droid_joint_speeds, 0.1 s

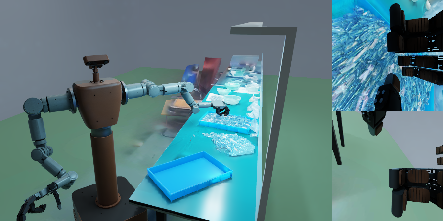R joints 112 -90 29 39 -65 -102 -18, 473 -443 -15, 67 24 -70, -23 97 11, 144, tips -79 -43 124, -125 -204 92, -101 -217 86, -14 -82 62, 5 -92 53. L joints -84 -2 -15 55 33 -57 0, 130 1041 69, -1 9 -100, 10 99 9, 14, tips -69 84 98, -72 115 108, -44 109 99, -12 83 62, 8 92 54. Torso joints 47. Base. Camera 1593 -467 863, -80 50 -34, 53 85 0

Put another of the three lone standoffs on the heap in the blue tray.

[0.00, 0.00, 0.00, 0.00, 0.00, 0.00, 0.00, 0.01, 0.000, 0.000, 0.000, 0.000, 0.000, 0.000, 0.000, 0.000, 0.000, 0.000, 0.000, 0.000, 0.000, 0.000, 0.000, -0.09, -0.17, -0.23, -0.50, -0.01, 0.44, 0.10, 0.92, 0.000, 0.000, 0.000, 0.000, 0.000, 0.000, 0.000, 0.000, 0.000, 0.000, 0.000, 0.000, 0.000, 0.000, 0.000, 0.000, 0.000, 0.000, 0.00]
